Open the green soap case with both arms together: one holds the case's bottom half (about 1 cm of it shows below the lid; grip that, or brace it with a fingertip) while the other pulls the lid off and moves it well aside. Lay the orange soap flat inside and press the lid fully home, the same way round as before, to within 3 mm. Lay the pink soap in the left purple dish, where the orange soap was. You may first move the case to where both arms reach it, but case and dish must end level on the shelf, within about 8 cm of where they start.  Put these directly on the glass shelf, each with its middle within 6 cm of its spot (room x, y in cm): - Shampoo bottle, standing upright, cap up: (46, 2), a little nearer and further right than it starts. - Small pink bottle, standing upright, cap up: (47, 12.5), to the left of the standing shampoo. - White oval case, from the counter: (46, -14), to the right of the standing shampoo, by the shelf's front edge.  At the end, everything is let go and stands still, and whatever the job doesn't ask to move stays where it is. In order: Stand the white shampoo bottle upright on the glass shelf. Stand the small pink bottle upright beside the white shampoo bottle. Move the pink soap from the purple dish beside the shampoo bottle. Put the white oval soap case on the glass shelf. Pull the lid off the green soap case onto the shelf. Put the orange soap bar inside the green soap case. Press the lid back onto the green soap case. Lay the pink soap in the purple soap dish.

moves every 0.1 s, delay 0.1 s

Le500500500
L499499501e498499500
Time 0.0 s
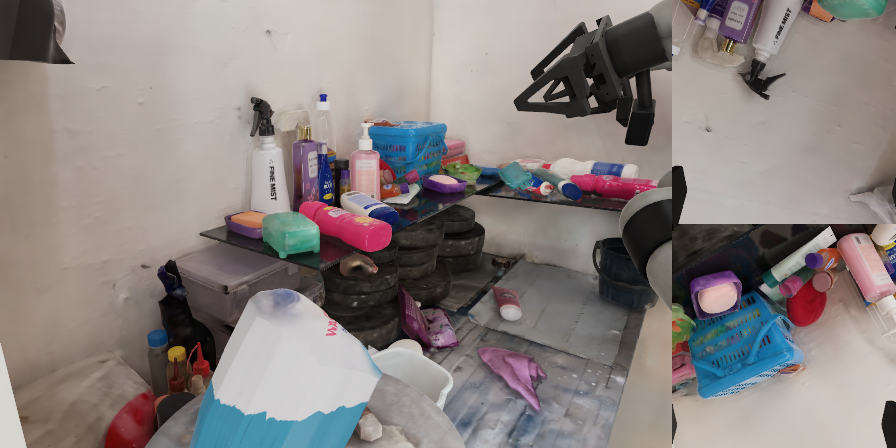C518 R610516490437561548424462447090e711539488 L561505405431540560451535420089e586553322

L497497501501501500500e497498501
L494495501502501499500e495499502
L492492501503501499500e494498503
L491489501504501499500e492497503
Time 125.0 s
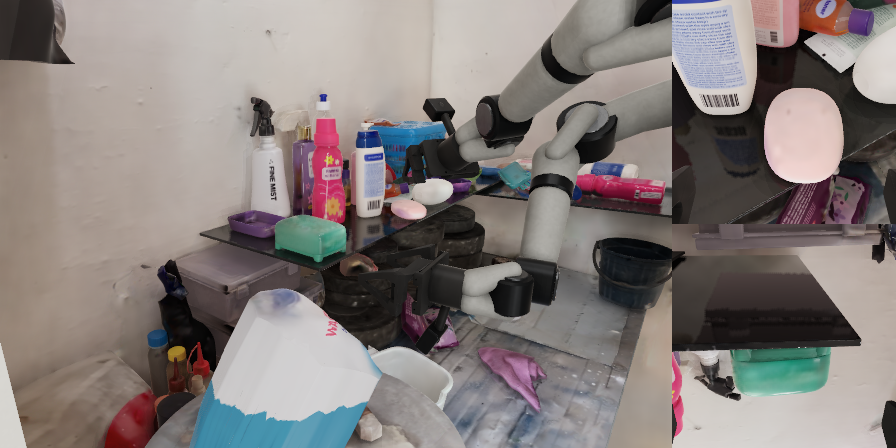C518 R517572422417500555445500417089e606523451 L545547475468552579593500538082e580482365

L507498506502501501500
L503497504
hold
hold
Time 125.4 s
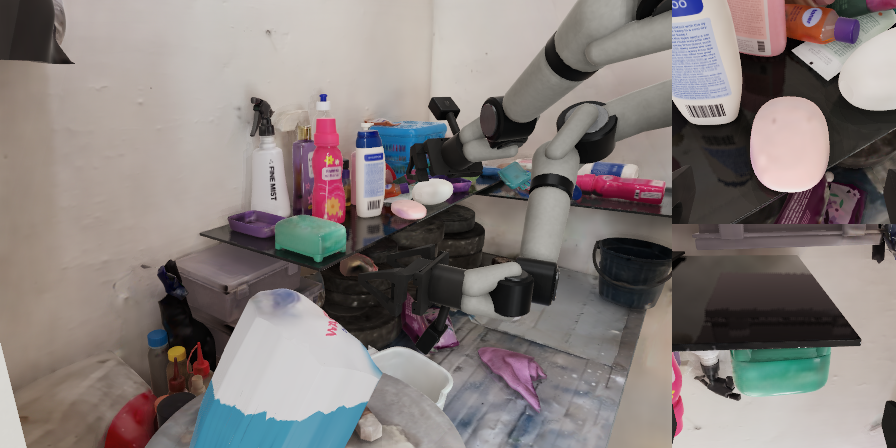C518 R517572422417500555445500417089e606523451 L546546477468550580593500537082e581481366

hold
hold
L496511510
L492521520
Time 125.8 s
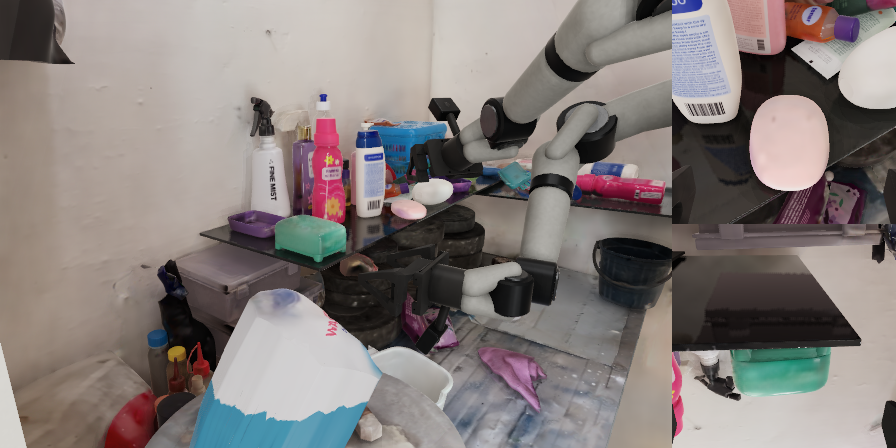C518 R517572422417500555445500417089e606523451 L546547478468550581593500536082e580482369

L489528526
L493520519
L495515518
L494512518e496507522
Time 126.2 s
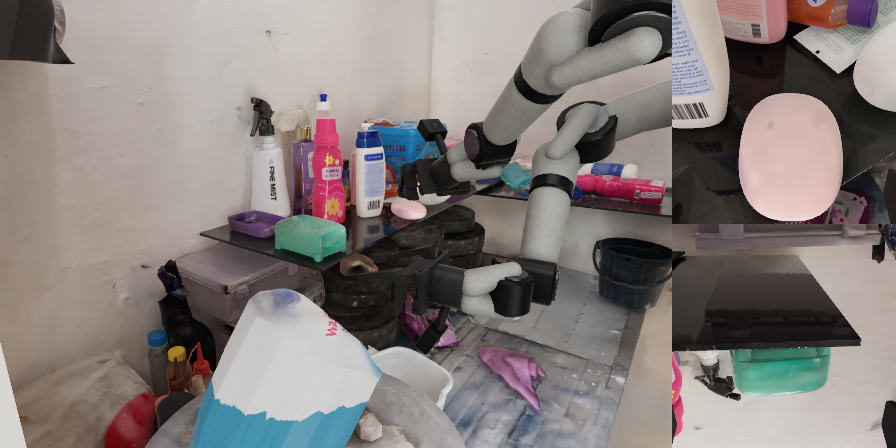C518 R517572422417500555445500417089e606523451 L543557485469551580593500537082e575486378

L493514518e496508522
L497514514
L497510509
L497508506
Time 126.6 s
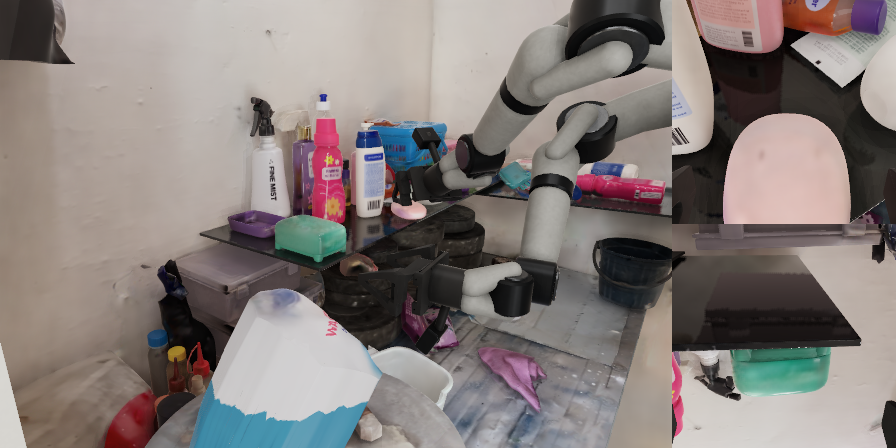C518 R517572422417500555445500417089e606523451 L541562491468551580593500537082e574489384

L497506506
L497507505
L497506504
L497505504
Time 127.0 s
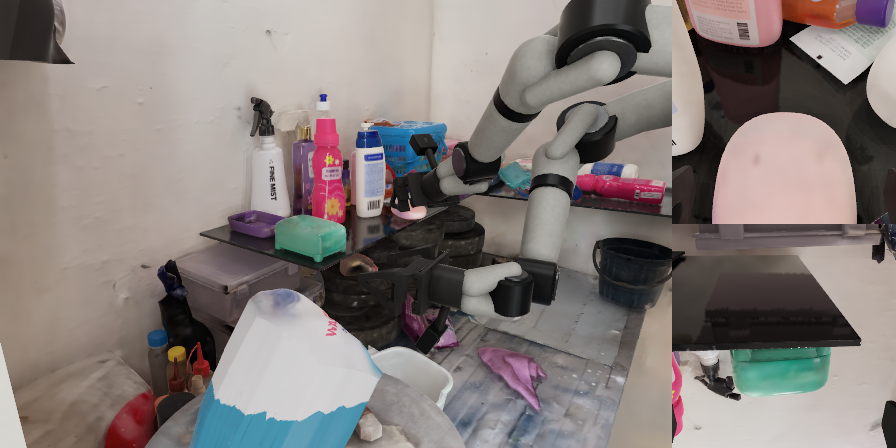C518 R517572422417500555445500417089e606523451 L541565492469551580593499537082e573491387

L497505504e502501508
L497505504e502501508
L498503503
L498498503
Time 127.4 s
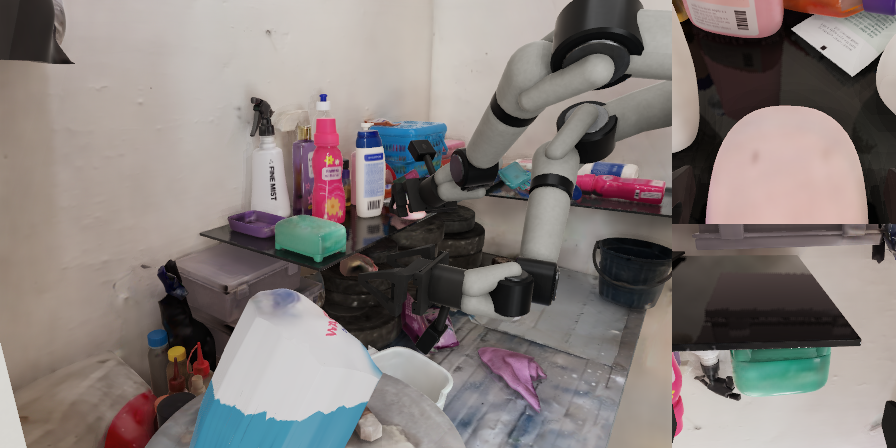C518 R517572422417500555445500417089e606523451 L540567493468551580593501537082e573491389

L498498501
L498498501
L498498501
L498498501
hold
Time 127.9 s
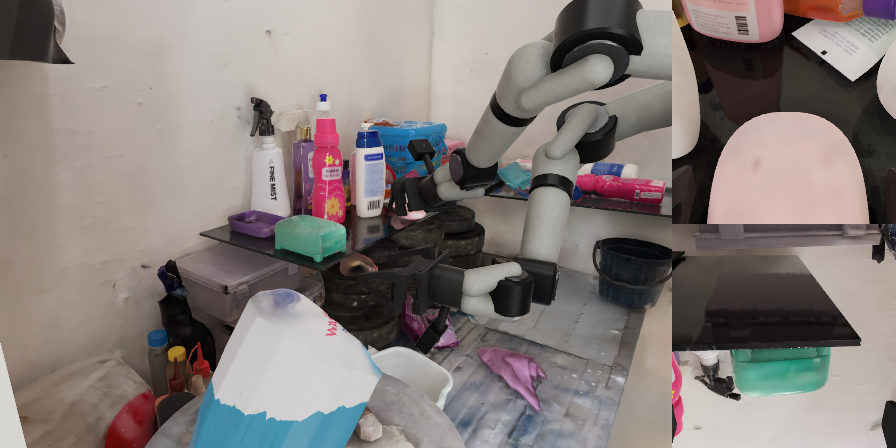C518 R517572422417500555445500417089e606523451 L540567494468551580593500537082e573491389

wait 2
L500500500500500500495
L500500500500500500495
L500500500500500500490
L500500500500500500490
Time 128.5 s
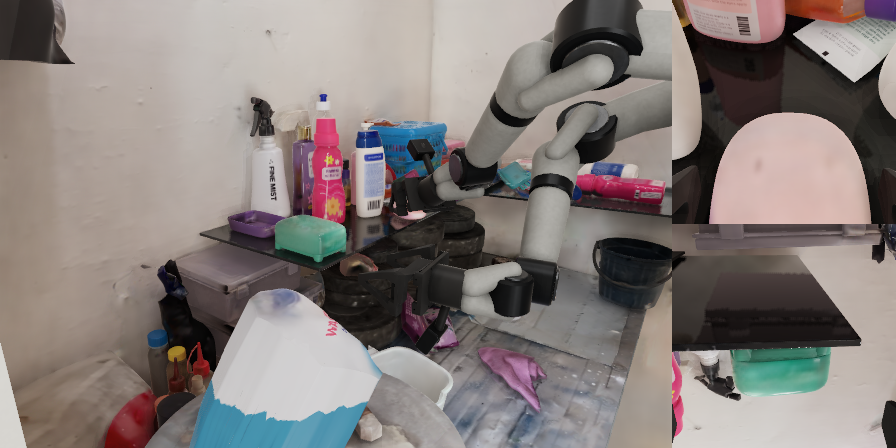C518 R517572422417500555445500417089e606523451 L540567494468551580593500537073e573491389

L500500500500500500490
L500500500500500500490
L500500500500500500490
L500500500500500500490
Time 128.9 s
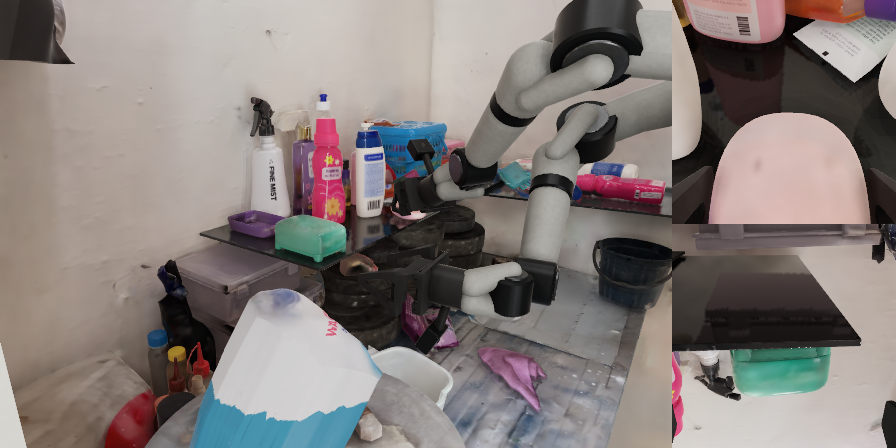C518 R517572422417500555445500417089e606523451 L540567494468551580593500537064e573491389

L500500500500500500495
L500500500500500500495
L503481489500500500495
L506461478500499500505
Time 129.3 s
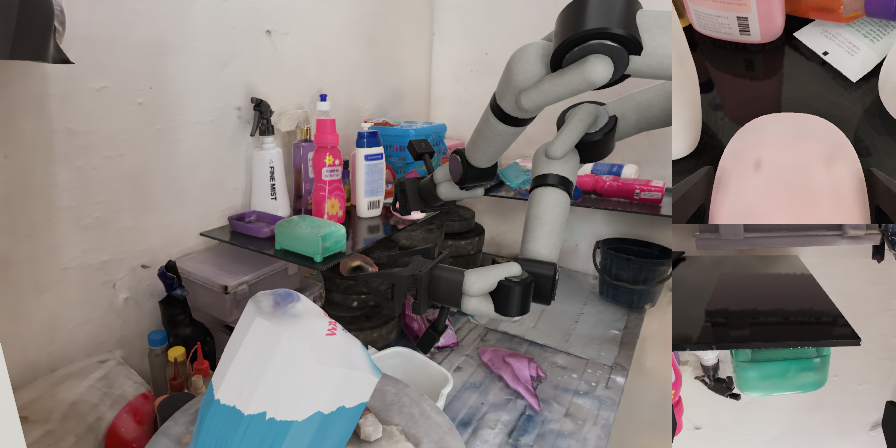C518 R517572422417500555445500417089e606523451 L541566493469551580593499536064e574490387

L494462470500497501500
L480475470500495502500
L477488469499494500500
L489498480499497499500
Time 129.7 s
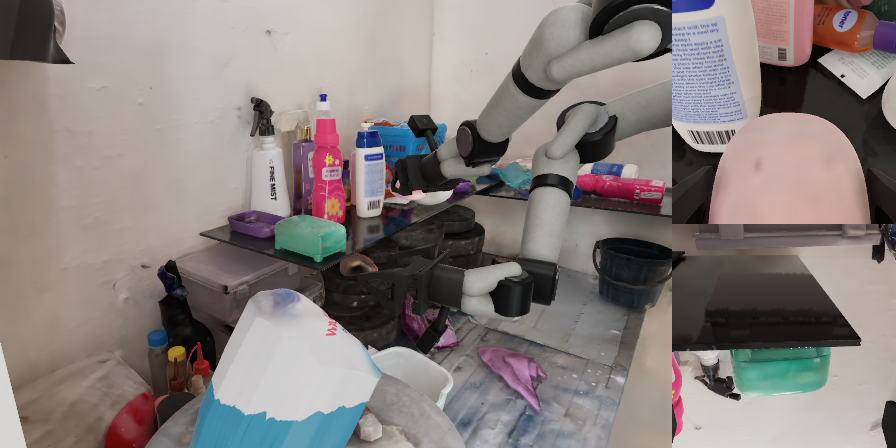C518 R517572422417500555445500417089e606523451 L536554482464550579591500542064e578484377

L487495481500497500500
L482495476499496500500
L476494470499494501500
L483496479499495501500e498503483
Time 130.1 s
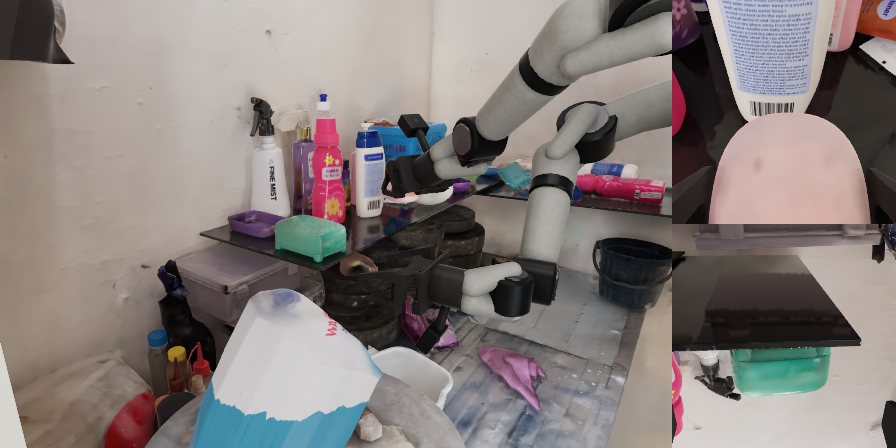C518 R517572422417500555445500417089e606523451 L529553473460550577588500547064e578483371

L484496480500496501500e498504483
L481495477500496500500
L476495471499494500500
L483497479499496501500
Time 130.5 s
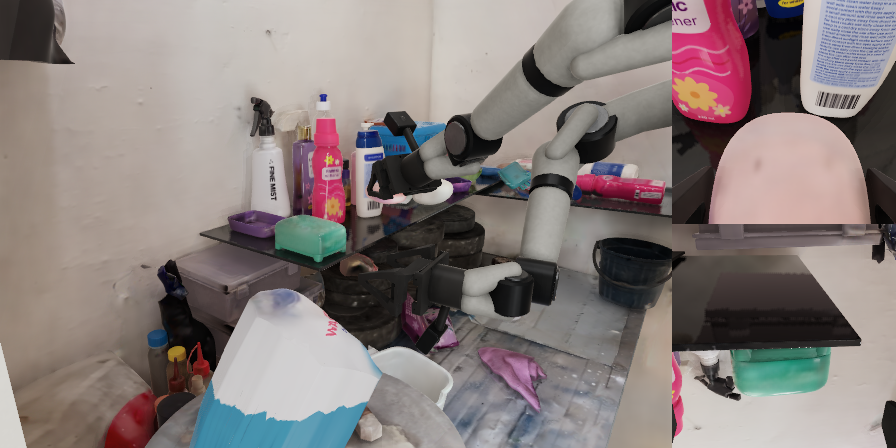C518 R517572422417500555445500417089e606523451 L522551465455550574585499552064e579484365

L483495480499496501500
L479495477499496501500
L473493471499494501500e501504483
L480496479499495501500e499504486
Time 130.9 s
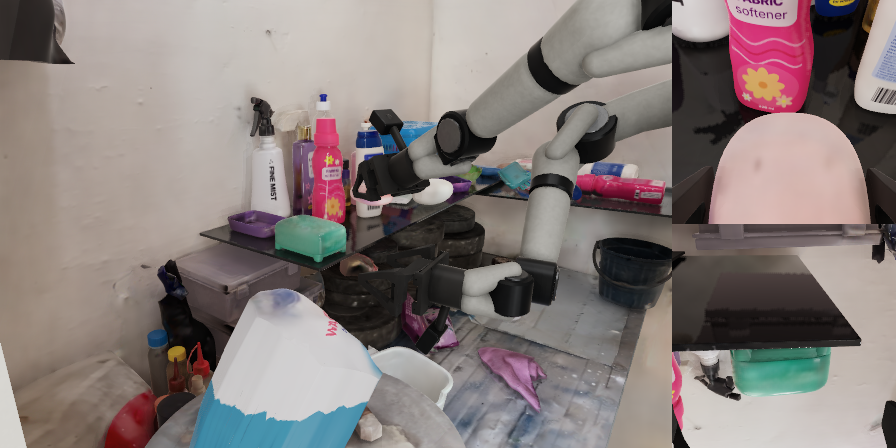C518 R517572422417500555445500417089e606523451 L514549456450550571582500558064e579484361

L478498488500495500500
L471497492499494500500
L464495491499493501500
L480498496500496500500
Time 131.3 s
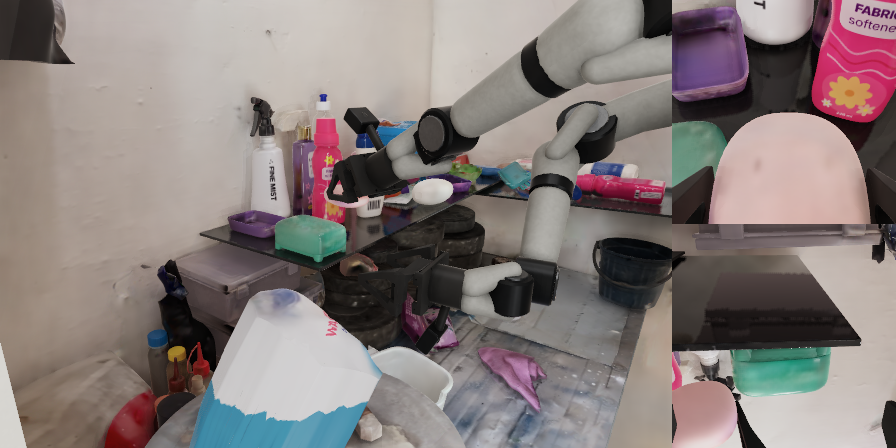C518 R517572422417500555445500417089e606523451 L501548450443550565576501566064e577486360

L483501506500497499500
L476502514500496499500
L467501516500495500500
L482503510499497500500
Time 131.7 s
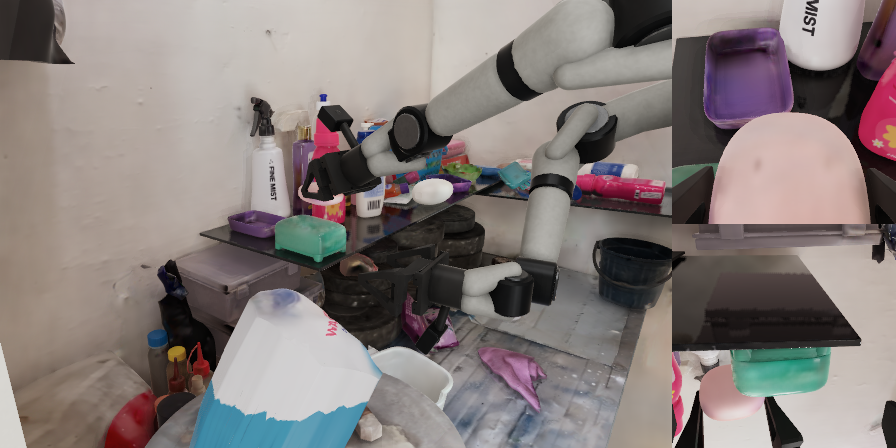C518 R517572422417500555445500417089e606523451 L490548453439549562571500570064e573489366

L483505511499497499500
L476503516499496499500
L468501519500494500500
L484505514499497499500e489514516
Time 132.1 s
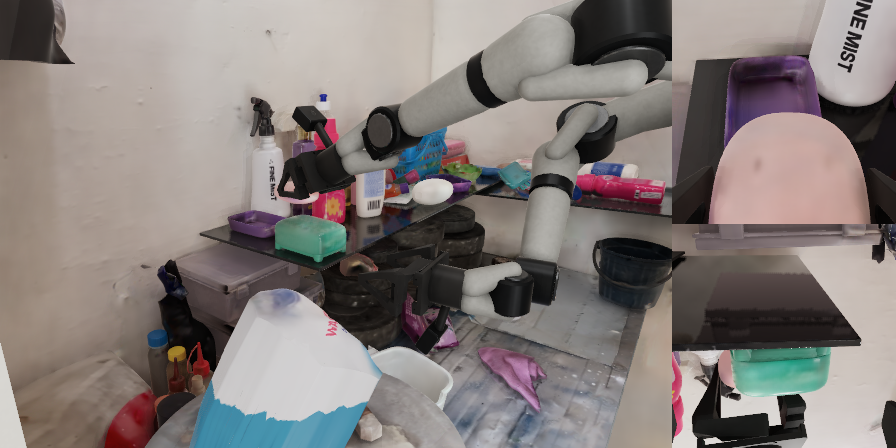C518 R517572422417500555445500417089e606523451 L480548458435549558567500575064e569493375

L485508515499498499500e489516517
L477510516498497500500
L467510514498495501500
L485509515
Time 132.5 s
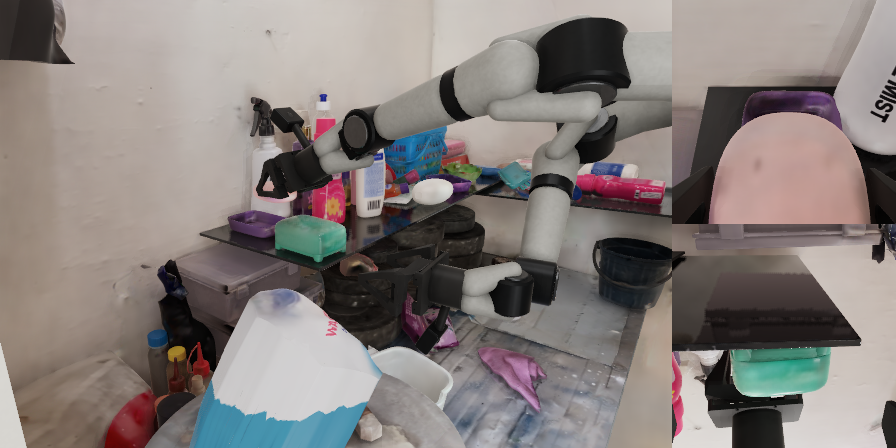C518 R517572422417500555445500417089e606523451 L469550462431549553561500579064e565500384

L494514517
L492515515
L488514512
L493515511
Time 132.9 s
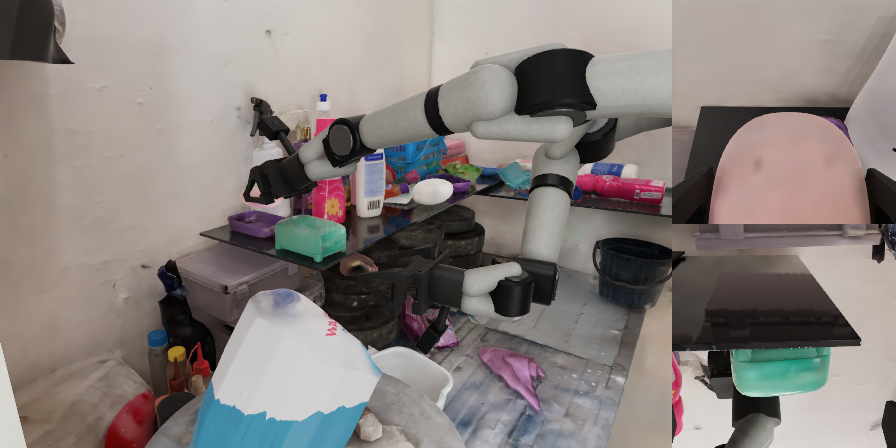C518 R517572422417500555445500417089e606523451 L465555467431549554562500579064e564506393

L496512511
L498507508
L500506504
L501506502
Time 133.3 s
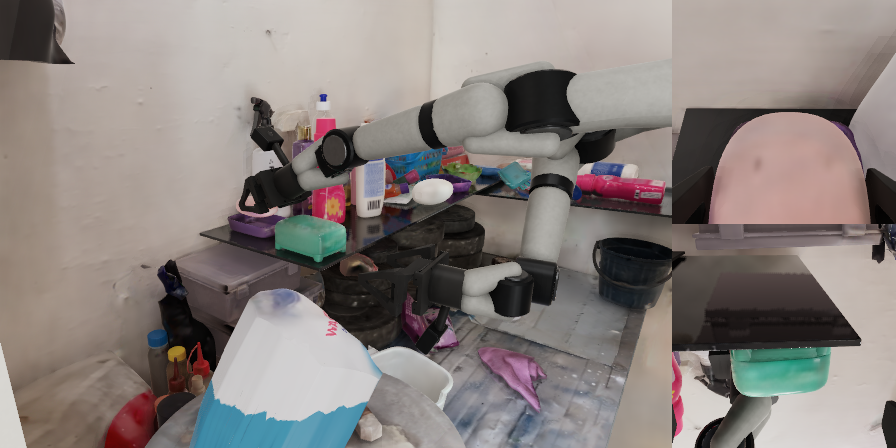C518 R517572422417500555445500417089e606523451 L463559470432550554562500578064e564510398

L501506501
L501506501
L501505502
L501506502
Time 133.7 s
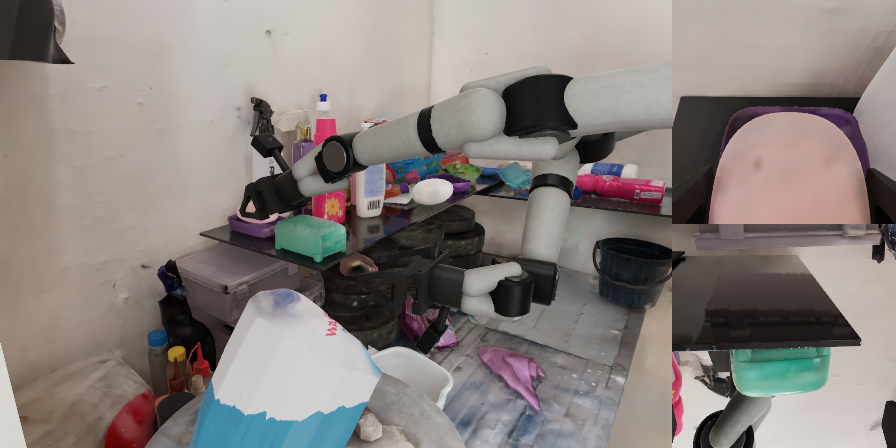C518 R517572422417500555445500417089e606523451 L463562469433551554562500578064e564511398

L501504502
L501501502
L501499502
L501498502
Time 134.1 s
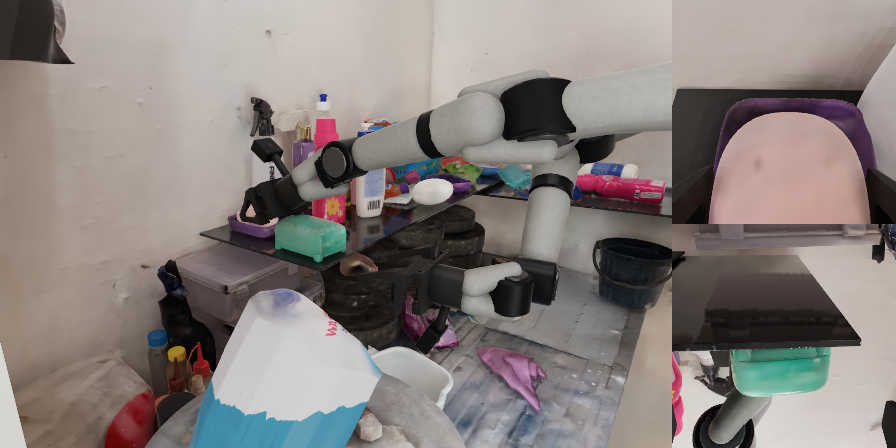C518 R517572422417500555445500417089e606523451 L463563469433551554562500578064e563512398

L501498502
L501498502
L500498501
hold
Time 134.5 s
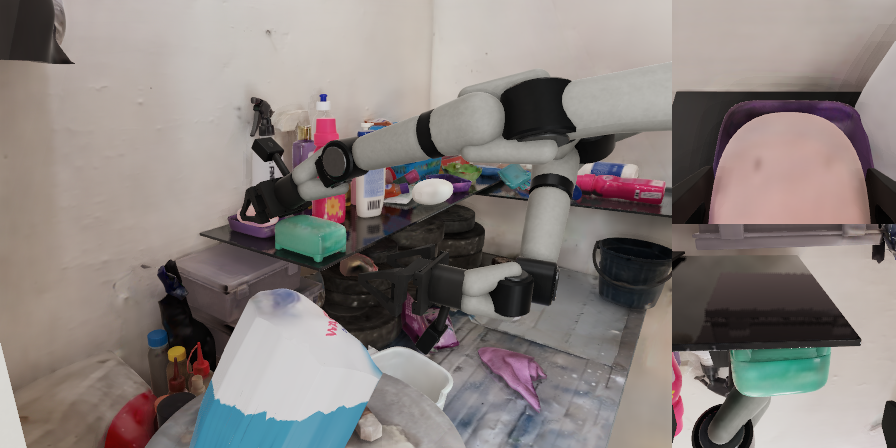C518 R517572422417500555445500417089e606523451 L464563470433550554563500578064e563512398

hold
hold
hold
L500500500500500500514
L500501500500500499511
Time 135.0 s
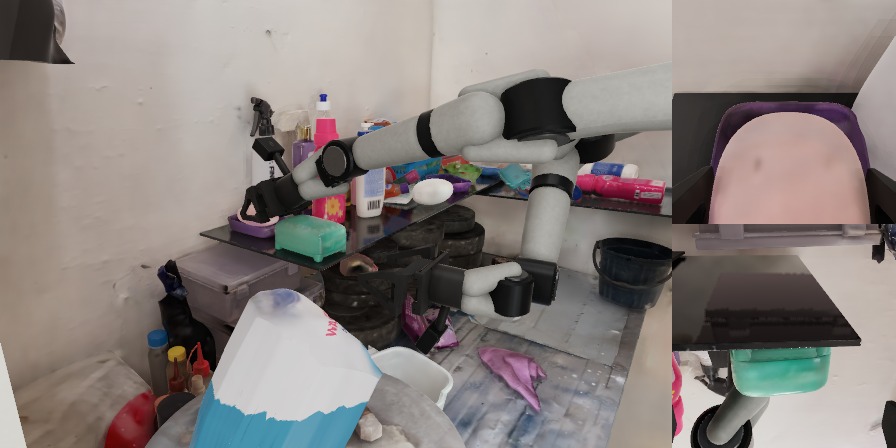C518 R517572422417500555445500417089e606523451 L464563470433550554563501578067e563512398

L500500500500500500507
hold
hold
hold
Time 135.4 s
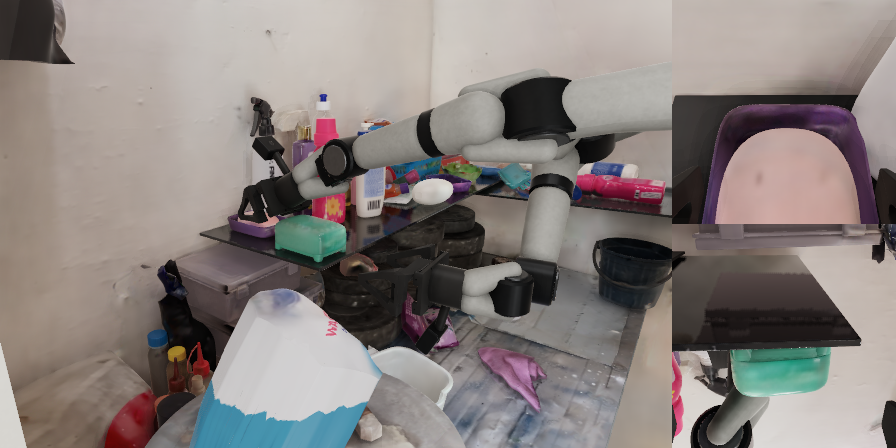C518 R517572422417500555445500417089e606523451 L463563470432550554563501578074e564509396

L506480495
L512459490
L520448480
L523452468
L529462464
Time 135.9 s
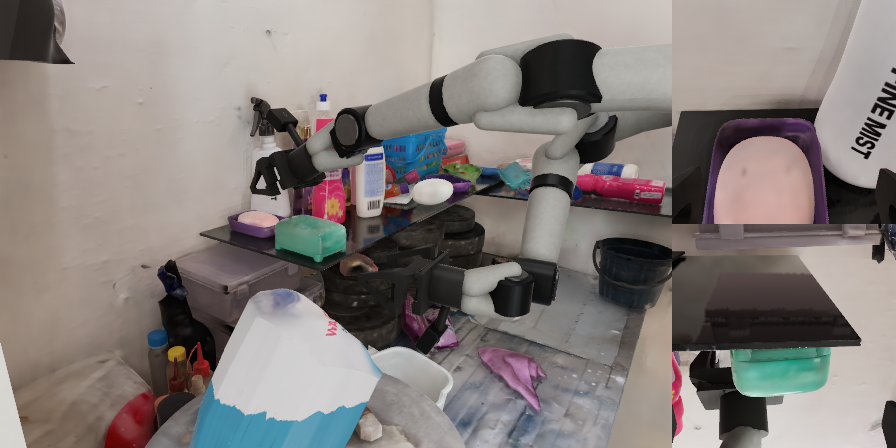C518 R517572422417500555445500417089e606523451 L473547466434550555564501577074e566499386

L530463466
L516474479
L502487490
L497502495
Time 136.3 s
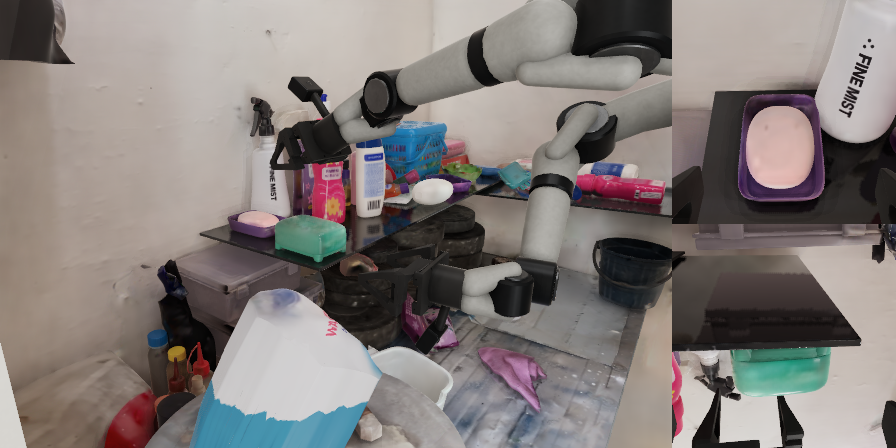C518 R517572422417500555445500417089e606523451 L480536457432549555563501577074e571490374

L499504498
L499503498
L499503498
L500502499
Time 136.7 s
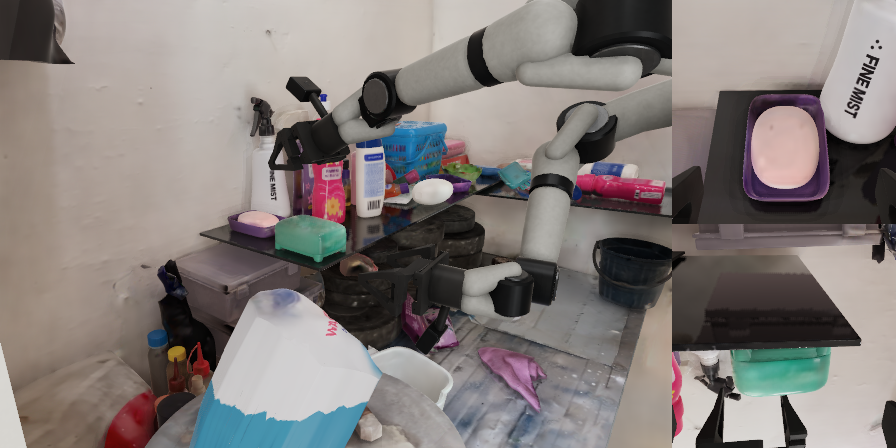C518 R517572422417500555445500417089e606523451 L480537457433550554563501578074e571490374

hold
hold
hold
hold
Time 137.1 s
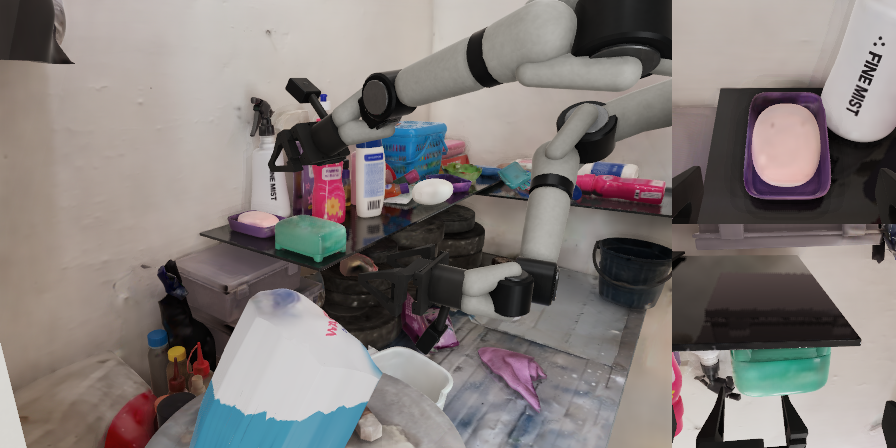C518 R517572422417500555445500417089e606523451 L480537457433550554563501578074e571490374

hold
hold
hold
hold
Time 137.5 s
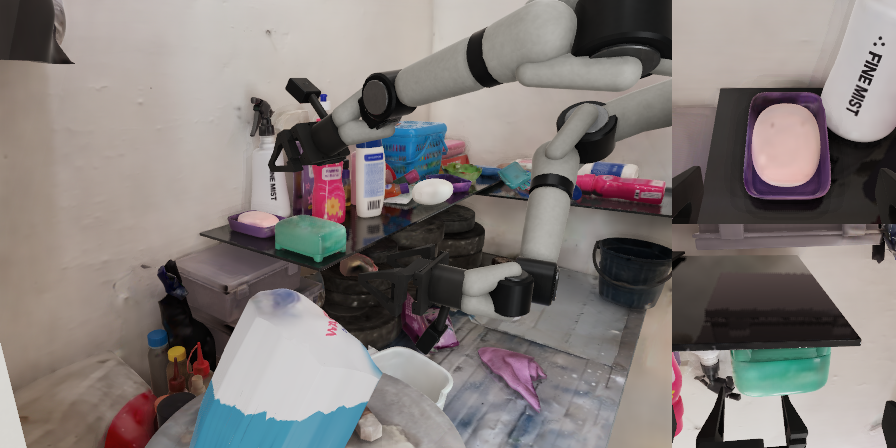C518 R517572422417500555445500417089e606523451 L480537457433550554563501578074e571490374

hold
hold
hold
hold
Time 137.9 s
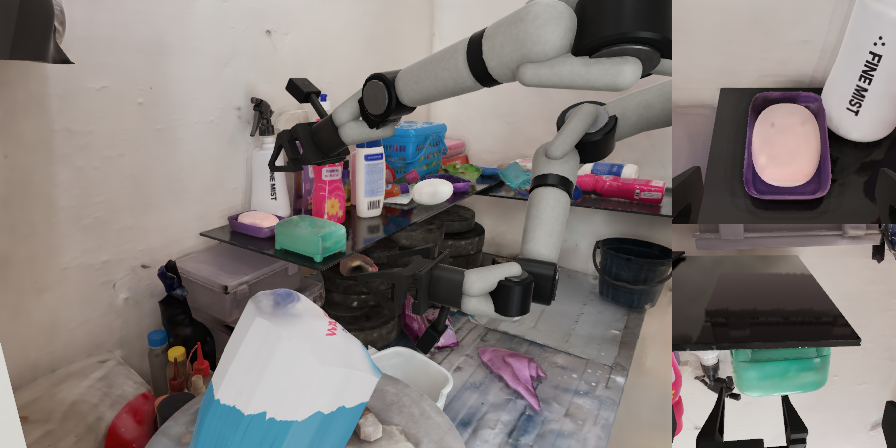C518 R517572422417500555445500417089e606523451 L480537457433550554563501578074e571490374

done
